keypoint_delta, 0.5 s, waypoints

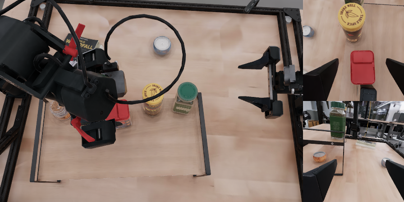R 253 592 261, -99 13 8, 6 -12 99, 80. L -72 493 162, 44 90 8, 14 2 -99, 79. Camera 751, 1 94 33, 100 -1 0

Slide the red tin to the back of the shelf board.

R500500500500500500500500500 L492502496502500499495500507
